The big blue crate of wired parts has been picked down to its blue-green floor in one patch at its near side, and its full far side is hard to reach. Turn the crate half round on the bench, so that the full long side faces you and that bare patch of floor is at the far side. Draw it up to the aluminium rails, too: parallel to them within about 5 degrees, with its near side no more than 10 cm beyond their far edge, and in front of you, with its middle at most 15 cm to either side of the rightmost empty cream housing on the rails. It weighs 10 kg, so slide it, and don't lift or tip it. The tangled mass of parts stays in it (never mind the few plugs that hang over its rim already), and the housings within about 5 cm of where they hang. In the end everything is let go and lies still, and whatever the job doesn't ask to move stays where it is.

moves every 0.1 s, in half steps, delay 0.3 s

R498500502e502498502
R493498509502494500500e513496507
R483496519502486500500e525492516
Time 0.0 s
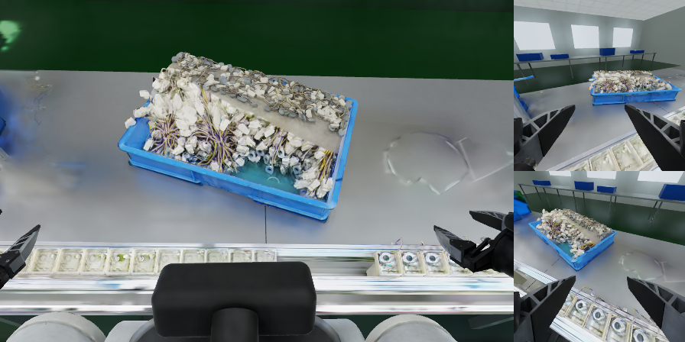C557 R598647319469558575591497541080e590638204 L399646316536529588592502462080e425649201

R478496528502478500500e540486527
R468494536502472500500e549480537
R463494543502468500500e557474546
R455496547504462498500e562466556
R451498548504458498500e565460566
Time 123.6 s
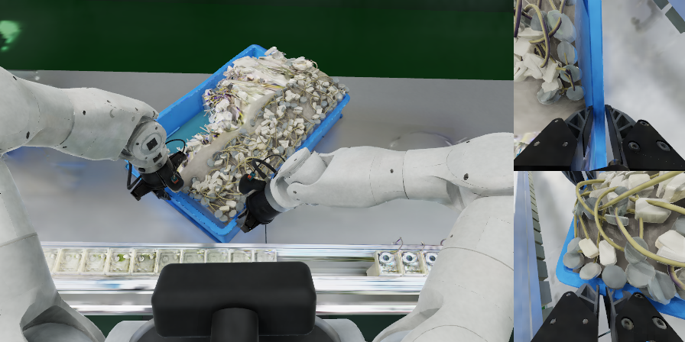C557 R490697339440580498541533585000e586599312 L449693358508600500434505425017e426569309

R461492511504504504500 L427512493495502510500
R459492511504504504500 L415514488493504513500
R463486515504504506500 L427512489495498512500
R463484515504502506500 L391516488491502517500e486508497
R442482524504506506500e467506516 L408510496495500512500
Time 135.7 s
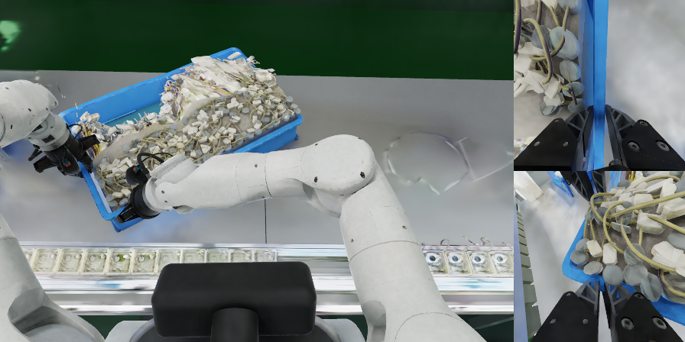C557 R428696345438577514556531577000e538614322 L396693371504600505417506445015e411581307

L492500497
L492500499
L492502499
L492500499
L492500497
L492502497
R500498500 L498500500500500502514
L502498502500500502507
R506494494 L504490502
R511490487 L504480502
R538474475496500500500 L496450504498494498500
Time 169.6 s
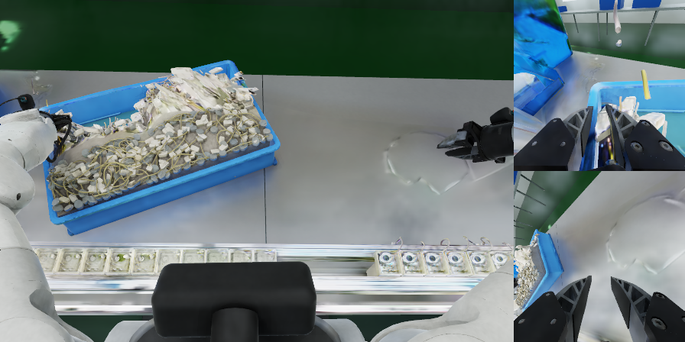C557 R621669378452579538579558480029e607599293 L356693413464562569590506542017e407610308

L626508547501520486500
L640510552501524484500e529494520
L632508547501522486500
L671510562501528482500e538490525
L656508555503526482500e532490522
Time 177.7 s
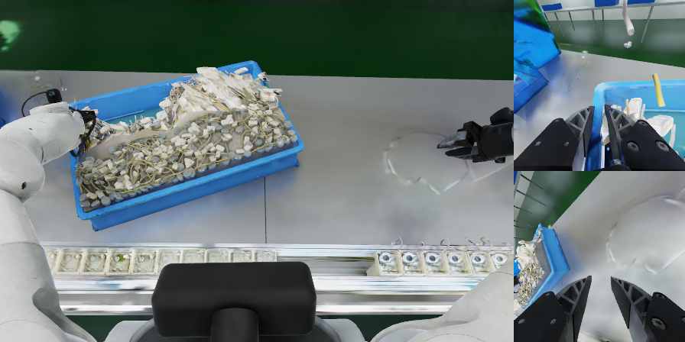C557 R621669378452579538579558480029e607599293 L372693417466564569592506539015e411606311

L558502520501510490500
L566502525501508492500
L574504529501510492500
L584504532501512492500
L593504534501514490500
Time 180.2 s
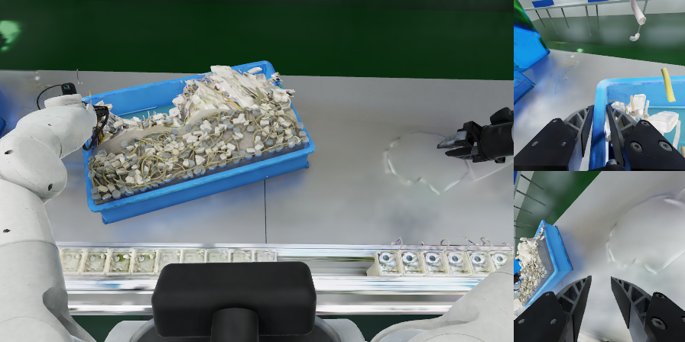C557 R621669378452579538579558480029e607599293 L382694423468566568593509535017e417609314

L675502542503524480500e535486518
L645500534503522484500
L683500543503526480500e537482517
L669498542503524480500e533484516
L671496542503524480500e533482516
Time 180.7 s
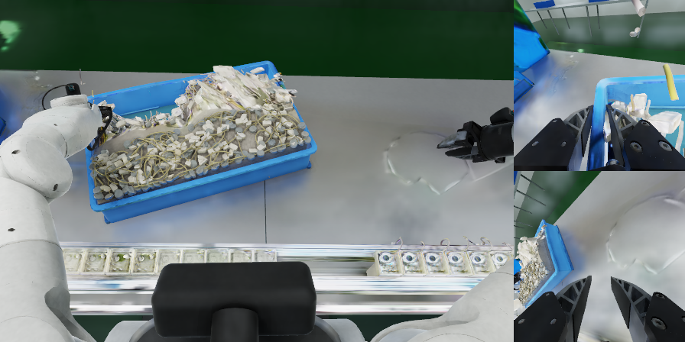C557 R621669378452579538579558480029e607599293 L382694423468567567593509536018e418610315

L673494542505526480500e531480516
L643494534503520484500
L683492543505524482500e533476516
L670490544507524479500e529480514
L673490542504526478500e531478514
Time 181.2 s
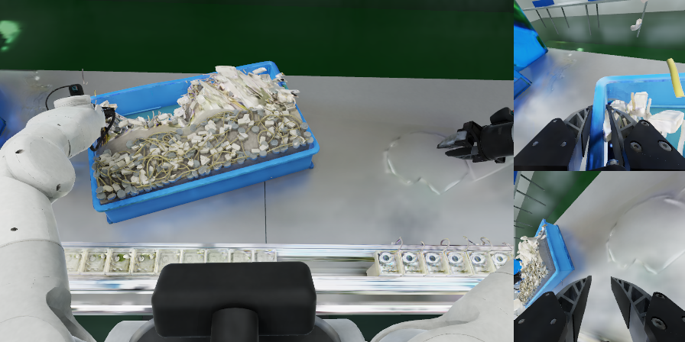C557 R621669378452579538579558480029e607599293 L385695423468567567593509535018e419610315

L674488544505526480500e531478514
L641490534503520484500
L500500500500500500500
L500500500
L506500500
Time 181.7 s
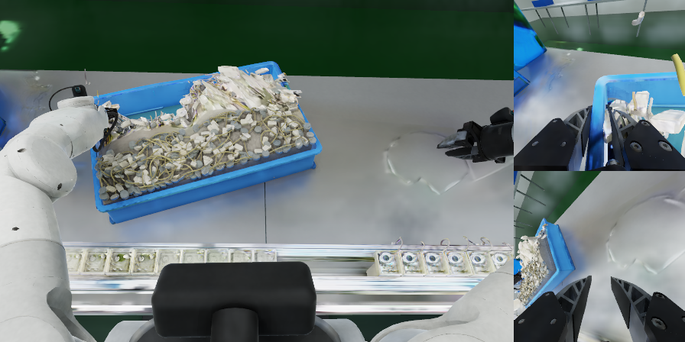C557 R621669378452579538579558480029e607599293 L386696423468568566593509535016e420610315

hold
hold
hold
hold
hold
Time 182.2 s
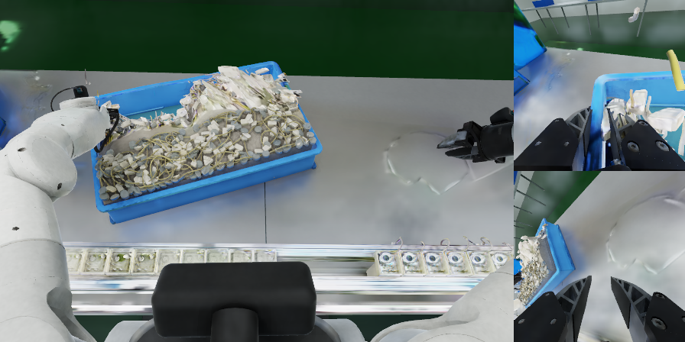C557 R621669378452579538579558480029e607599293 L385696423468567567593509536015e420609315

hold
L494486502500504496500
L492472507500506494500
L505476508502504494500
L527492510504504494500
L532504506502504494500
L533502508502506494500
L545504511501508490500
L557504514501508490500
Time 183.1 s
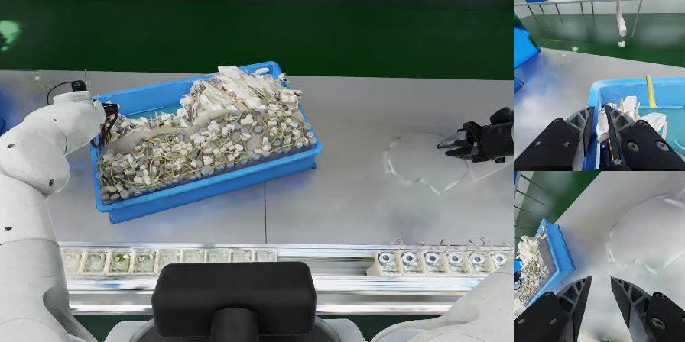C557 R621669378452579538579558480029e607599293 L387693424473568568594505533015e418607315

L567506517501508492500
L572506519499510492500
L582506522499512492500
L592506526501512490500
L612508530503516488500e529506512
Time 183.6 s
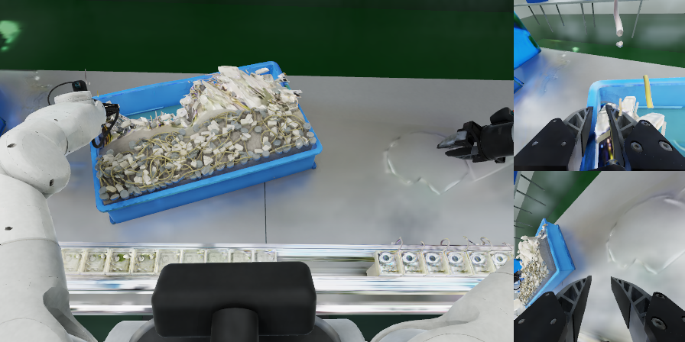C557 R621669378452579538579558480029e607599293 L387693424473568568594505533018e419607315

L602508527503514488500
L635510535503518486500e531502514
L637510534503520486500e531502514
L647510536503522482500e535502514
L624508529501516486500
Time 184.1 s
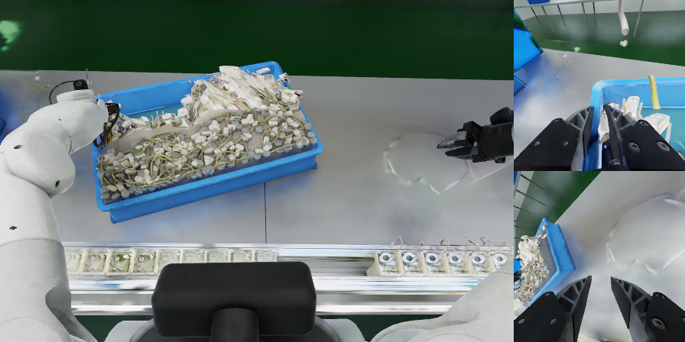C557 R621669378452579538579558480029e607599293 L388693425470568567594508534017e420608316

L669510542503522482500e541500517
L651510536503522482500e531498514
L636510529503518484500
L679512540503524482500e541496517
L665510535503524480500e535496514
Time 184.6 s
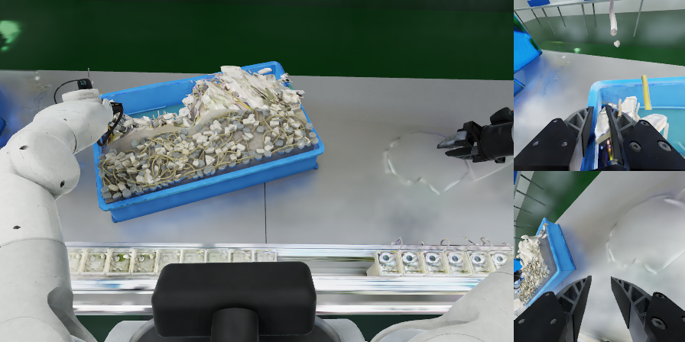C557 R621669378452579538579558480029e607599293 L387693425470568567594509534017e421609316

L665510533503522480500e535494514
L648508528501520484500
L693510541503524480500e543496517
L675510536503524480500e535496514
L646508526501520482500
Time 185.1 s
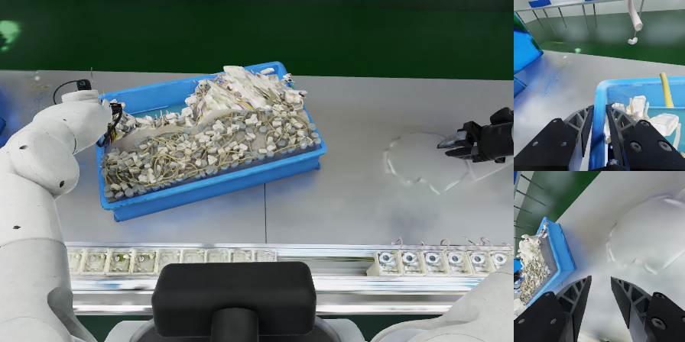C557 R621669378452579538579558480029e607599293 L391693426469567567594510533018e421608316

L685508537502524478500e537492515
L673506534502524478500e531492512
L675510532502524476500e533492512
L677506534502524478500e533490514
L644504526501520482500
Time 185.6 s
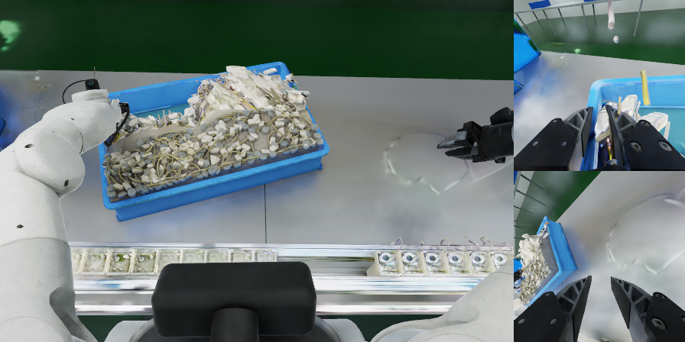C557 R621669378452579538579558480029e607599293 L393694426469567567594510533016e423608317

L685504533503524480500e535488514
L669502534504524478500e529492512
L667502532502524478500e531492512
L679502536504524478500e535490514
L667502534504522478500e531492512
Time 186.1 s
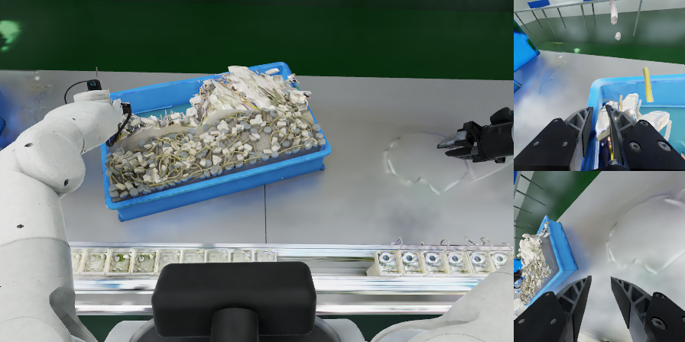C557 R621669378452579538579558480029e607599293 L392694426469568567594510533016e423608317

L500500500500500500500
L500500500500500500500
L551498508502504496500
L536498505
L524498504
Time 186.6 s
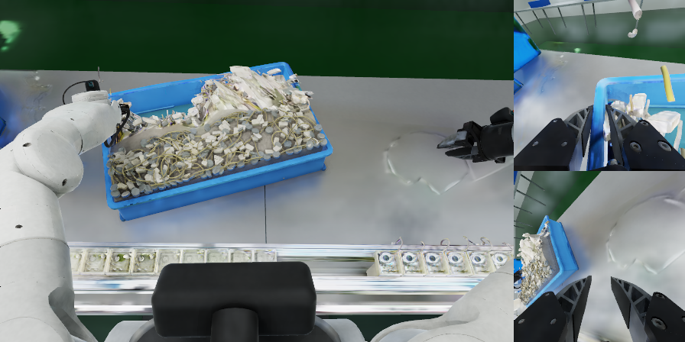C557 R621669378452579538579558480029e607599293 L393694425469568567594510534016e423608317

L522500504
L523500506
L523500506
L523500506
L512502501502504494490
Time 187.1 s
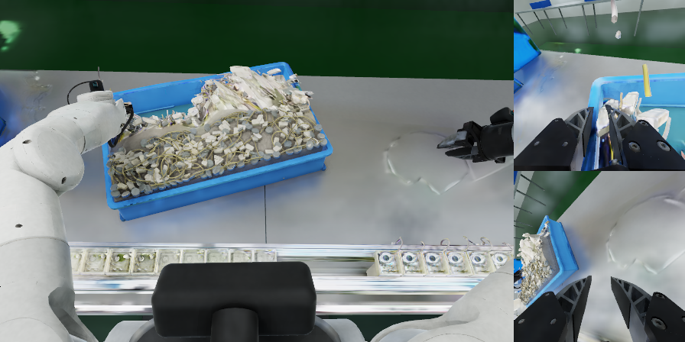C557 R621669378452579538579558480029e607599293 L395694425468567567593511534016e423607317

L502504496501506492490
L497506490501506490489
L499506492502504494493
L503508486500500494495
L507510479499500492495
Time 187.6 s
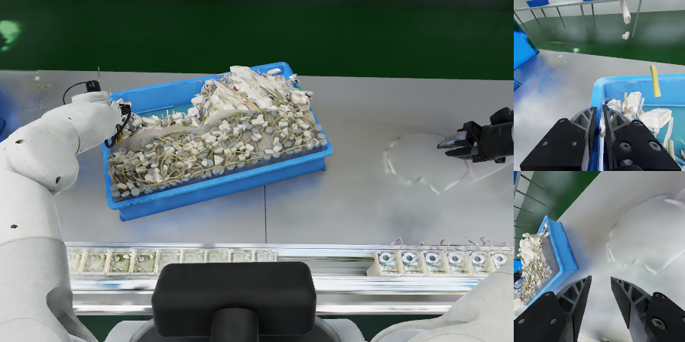C557 R621669378452579538579558480029e607599293 L394694425473567569595506532006e421606316

L506512475499500492495
L509512463501498488495e469472484
L512512465495498490495
L510512475496500494496
L511512479
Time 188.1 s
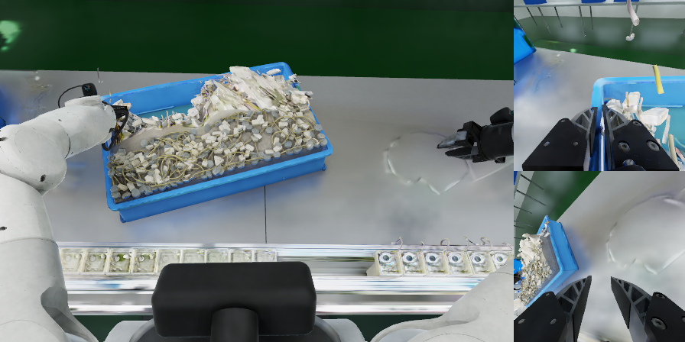C557 R621669378452579538579558480029e607599293 L394694423475567570595502532005e418604315

L511512479
L511512481496498498496
L509512483
L512514477
L511512483
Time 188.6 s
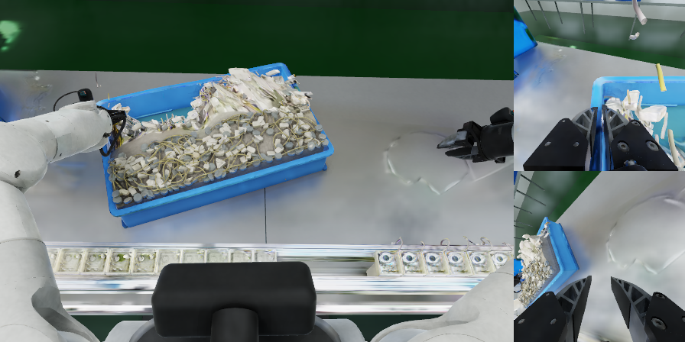C557 R621669378452579538579558480029e607599293 L394694419476567570594499533004e414600313

L514514477
L513512479496500498496
L511510483
L511510485496500498496
L511512487
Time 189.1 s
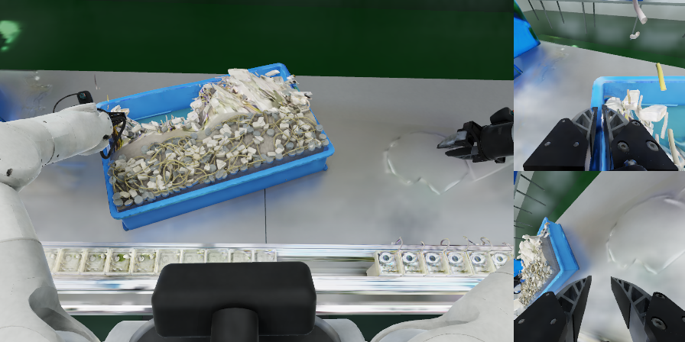C557 R621669378452579538579558480029e607599293 L394694416475568569594499535004e413598312

L511512487
L511512485496500496496
L511512485
L511510487
L509510485496500498496
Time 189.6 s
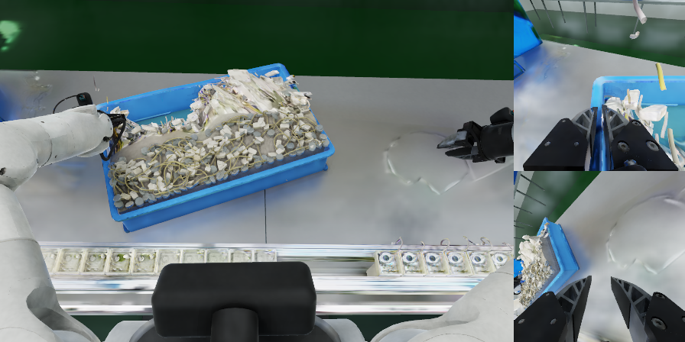C557 R621669378452579538579558480029e607599293 L394694415474568569593499536004e412597312

L509512487
L509512491
L509512491
L509510491
L509510491
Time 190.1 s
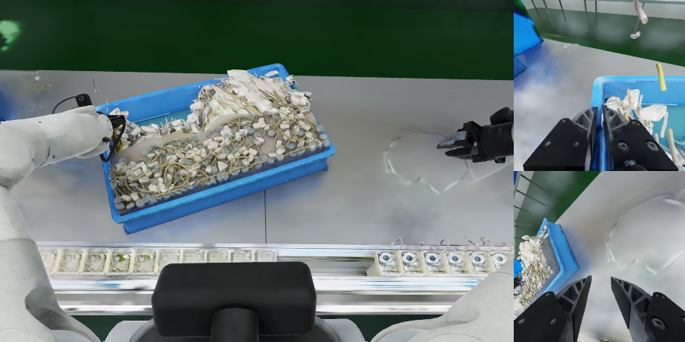C557 R621669378452579538579558480029e607599293 L394694413474568568593499536004e412596311

L500500500500500500496
hold
L500502500
L500502502
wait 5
R500500500500500500471 L498500500500500500518
R500498500500500500471 L496500498500500500518
R490504501502502500484 L498496494500500500513
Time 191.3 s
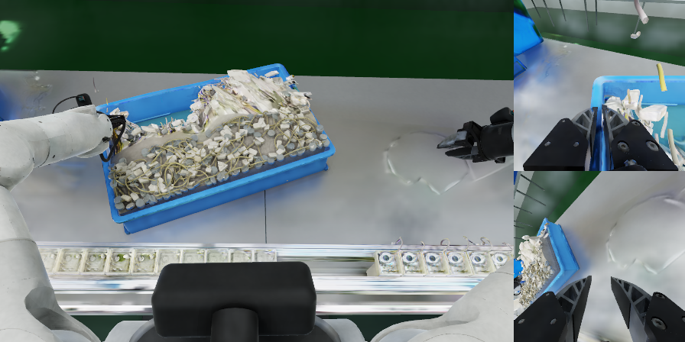C557 R621669378452579538579558480029e608599292 L394694413474569568593499537004e412596311

R480508505506504498500 L501492490
R447518514516508499500 L508470471
R419528522524512498500e537484429 L515452453
R392536526518504505500e514490471 L514434445500502500511
R384534532511494509500 L510428441500502498511
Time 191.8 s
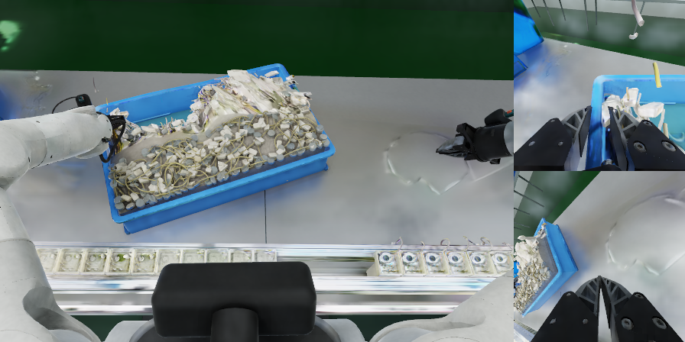C557 R618672379455579542580556480000e609597290 L395692411474569568593499536021e410594310

R383540544503484508500 L457438465498506498506
R381552542495476508500 L411452488496510498500
R387550544493474509500 L372468503496508500500
R393550540490474507500 L364478512498508502500
R406546537492478507500 L369488513500508502500
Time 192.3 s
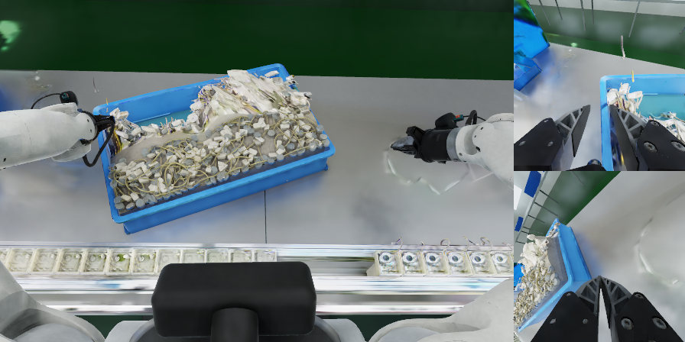C557 R592680388450571550577562489000e609598289 L393679400478571567595499532031e402581299

R414542534492480505500 L380498508498508502500
R443534520494486502500 L416502504
R463524511496490500500 L450502502
R486514501 L482504499
R494508500 L494502500
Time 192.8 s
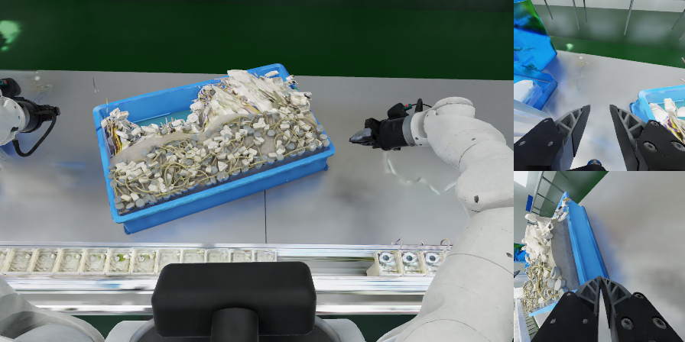C557 R569688398437569536574568499000e592607309 L364674403484572568597499523031e397585296

hold
hold
hold
hold
R496504498
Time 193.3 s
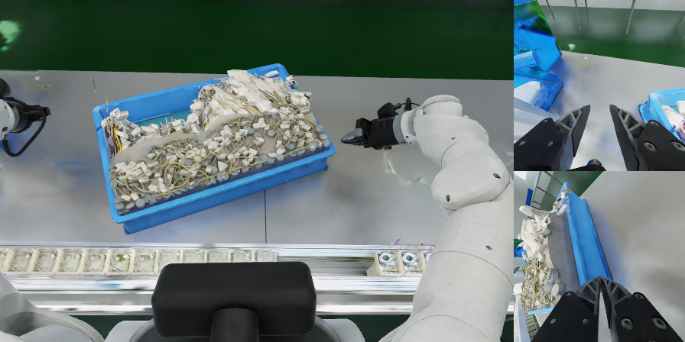C557 R566690399436569533574568501000e587612312 L360675403483572567597500524031e397587297

R492506499
R480508499
R472510500
R466510498
R466510498
R474506500
R480504499
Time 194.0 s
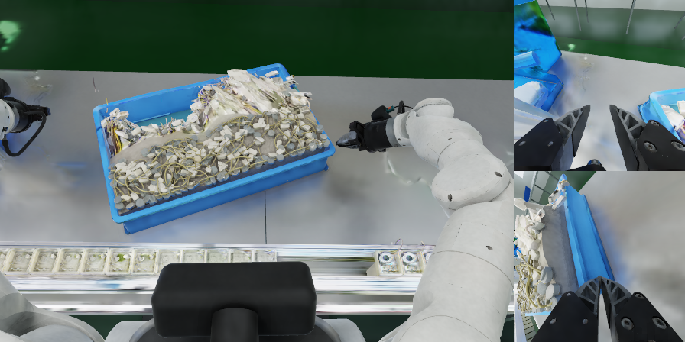C557 R561694399437570532574567501000e587611312 L360675403483572567597500524031e397587297

R488502501
R492498501
R498498502
R498496502
R500496504
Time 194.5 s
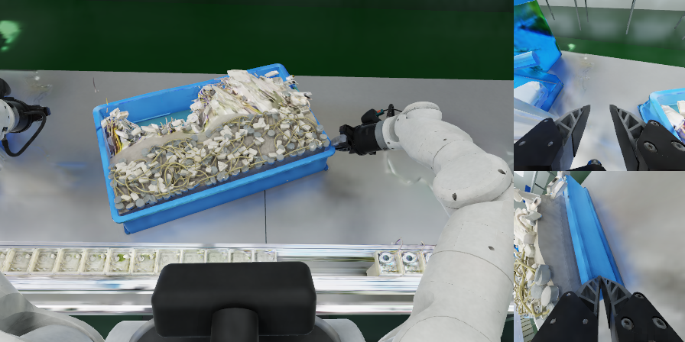C557 R557696398436570532574567501000e587611312 L360675403483572567597500524031e397587297

R500496504
R500496502
hold
hold
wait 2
R500498502
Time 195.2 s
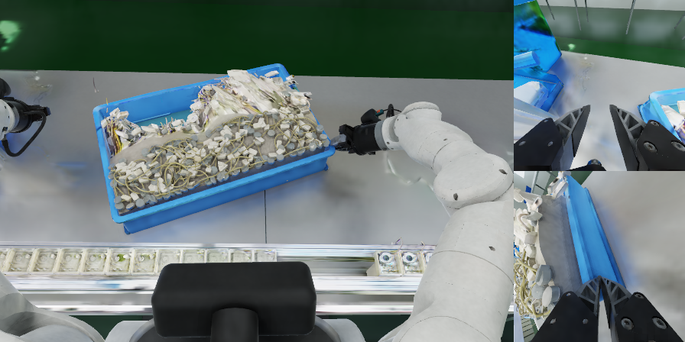C557 R557696398436570532574567501000e587610312 L360675403483572567597500524031e397587297

R496498502
R486498499502500502500
R477500494
R473500488
R465498486
R454498479498500504500
R444498472496498506500
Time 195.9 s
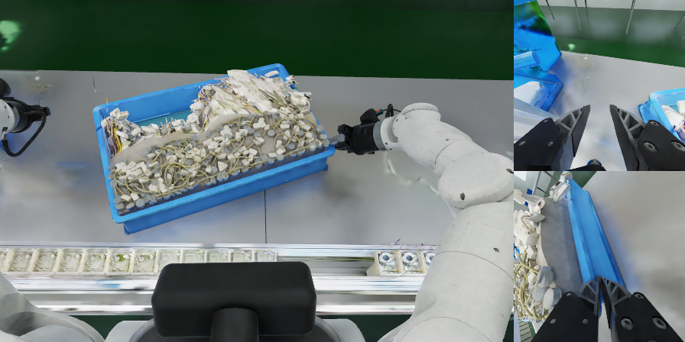C557 R556695399438570535575566501000e589609311 L360675403483572567597500524031e397587297

R444496472495494508500
R437498466495494510500
R429498461495494510500
R425498457493492511500
R419498454493490511500
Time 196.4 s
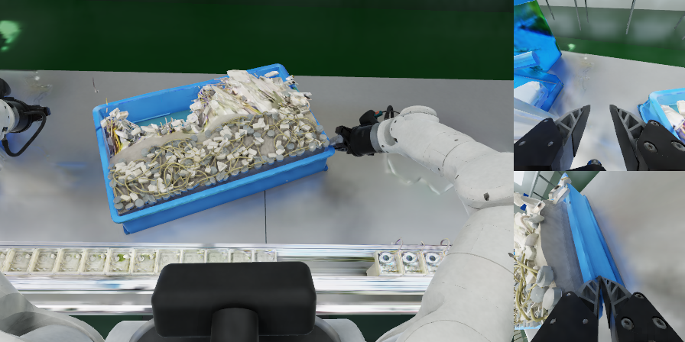C557 R556695398442571539577564499000e592606309 L360675403483572567597500524031e397587297

R400500443491490513500e506484496
R397498439489488515500e502486498
R387498432489486517500e504486496
R395502431491488513500
R333512400483480521500e506486496
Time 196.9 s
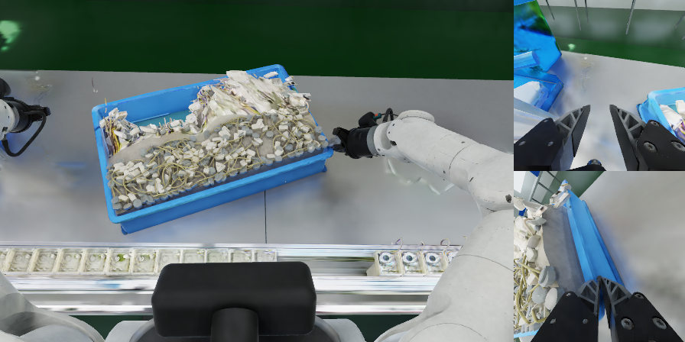C557 R555695397445571543578563496000e595603306 L360675403483572567597500524031e397587297

R500500500500500500500
R500500500500500500500
R519496511
R525496512
hold
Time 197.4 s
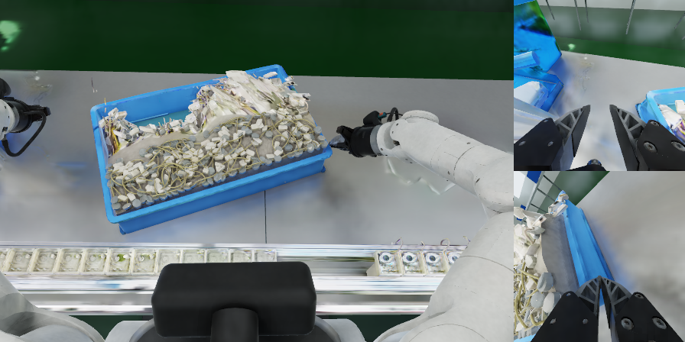C557 R557694399447571546578562495000e596602305 L360675403483572567597500524031e397587297

R500504498
R491508491496494502500
R481514481494490506500
R475520480494488506500
R477518484494490504500
R477510488492488505500
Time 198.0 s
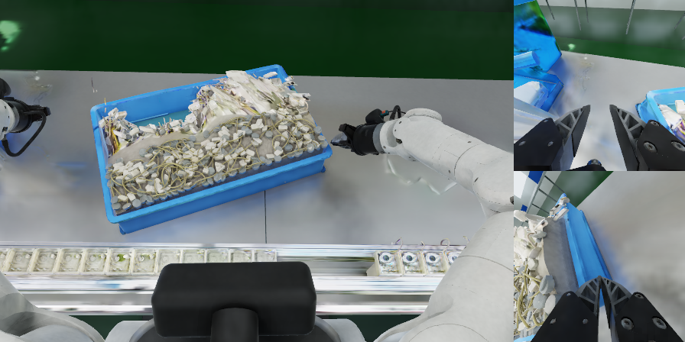C557 R559693400446570546578563496000e595603306 L360675403483572567597500524031e397587297

R475506490491484509500
R473506492489482511500
R469506490489480513500
R459506483493486509500
R448508476494494504500
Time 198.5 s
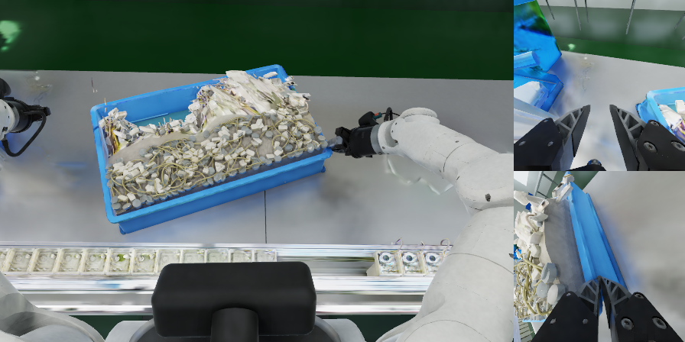C557 R554695396436569534573568501000e592606309 L360675403483572567597500524031e397587297

R446502476494496506500
R440500468495494508500
R431500461495494510500
R427500457493492511500
R423498453491492513500
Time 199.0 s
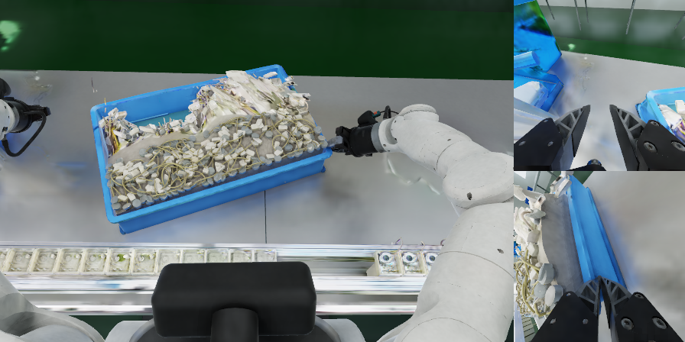C557 R554695397436569533574567501000e590608310 L360675403483572567597500524031e397587297

R393504435489490513500e510478493
R385498430489490517500e511478491
R397496431489490515500
R341504401483484521500e513476489
R385494426489488517500
